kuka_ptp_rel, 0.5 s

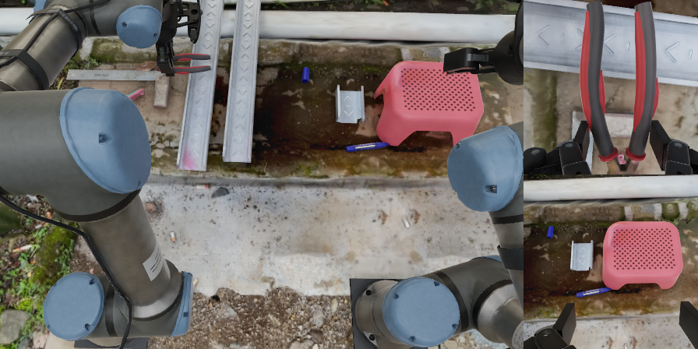R joints -73 -53 -113 -77 82 16, 370 -376 411, 47 0 -88, -2 -100 -1, 88. L joints -87 -111 -96 -65 92 87, 593 218 113, -5 3 -100, -99 -10 5, 54. Camera -34 -37 973, 36 2 -93, 2 -100 -1

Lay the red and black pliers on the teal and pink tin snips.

L: PTP_REL {A1 7.89, A2 10.57, A3 -15.58, A4 4.56, A5 1.75, A6 9.52}
L: GRIP(14.4)
